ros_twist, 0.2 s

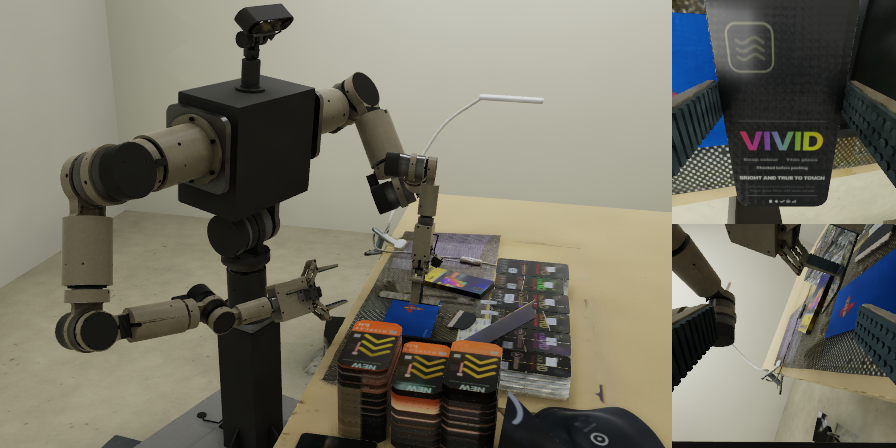R 318 -22 132, 32 95 0, 39 -14 -91, 76. L 445 113 72, 3 -23 -97, 34 -92 22, 68. Base. Camera 1207 -1384 871, -52 78 -34, 83 55 0

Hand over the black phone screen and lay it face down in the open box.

right_twist: {linear: {x: 0.013, y: 0.030, z: 0.006}, angular: {x: 0.00, y: 0.00, z: 0.00}}
right_gripper: {position: 0.076}
left_twist: {linear: {x: -0.046, y: -0.042, z: 0.074}, angular: {x: -0.80, y: -0.15, z: -0.73}}
left_gripper: {position: 0.057}
cmd_vel: {linear: {x: 0.000, y: 0.000}, angular: {z: 0.00}}
